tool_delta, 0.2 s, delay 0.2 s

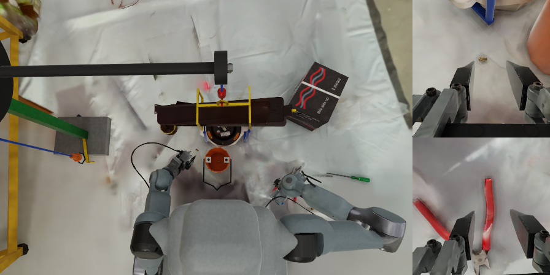R 282 1504 23, 0 100 0, -75 0 66, 40. L -171 1499 198, 40 78 49, 77 1 -64, 33. Camera 1591, -6 98 19, 100 6 0

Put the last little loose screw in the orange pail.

R500500500500500500501 L483495513503501495502
